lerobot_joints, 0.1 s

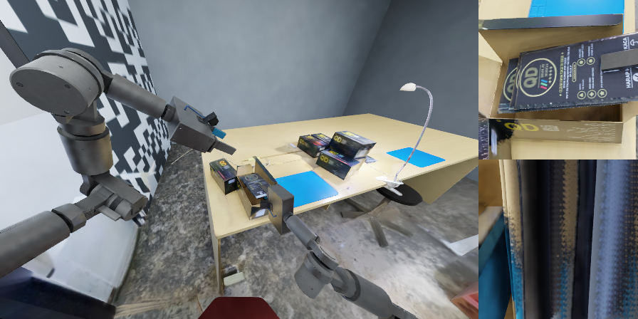R joints 123 -87 27 108 -24 -69 143, 458 -99 175, 91 33 -27, 25 9 96, 25. L joints -164 -100 121 -104 -48 107 -6, 426 45 424, 43 -66 -62, -89 -41 -19, 74. Torso joints 166. Base. Camera 54 1 609, 83 0 -56, 1 -100 0
{"right_j1.pos": 123.2, "right_j2.pos": -86.7, "right_j3.pos": 26.8, "right_j4.pos": 108.1, "right_j5.pos": -24.0, "right_j6.pos": -69.1, "right_j7.pos": 142.7, "right_grip.pos": 34, "left_j1.pos": -164.2, "left_j2.pos": -100.4, "left_j3.pos": 121.0, "left_j4.pos": -103.8, "left_j5.pos": -47.9, "left_j6.pos": 106.7, "left_j7.pos": -5.8, "left_grip.pos": 100, "t1.pos": 166.2, "forward.pos": 0.0, "left.pos": 0.0, "turn_left.pos": 0.0}

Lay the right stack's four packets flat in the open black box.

{"right_j1.pos": 126.4, "right_j2.pos": -88.6, "right_j3.pos": 28.1, "right_j4.pos": 107.6, "right_j5.pos": -18.0, "right_j6.pos": -73.9, "right_j7.pos": 139.7, "right_grip.pos": 0, "left_j1.pos": -164.2, "left_j2.pos": -100.4, "left_j3.pos": 121.0, "left_j4.pos": -103.8, "left_j5.pos": -47.9, "left_j6.pos": 106.8, "left_j7.pos": -5.8, "left_grip.pos": 100, "t1.pos": 166.2, "forward.pos": 0.0, "left.pos": 0.0, "turn_left.pos": 0.0}
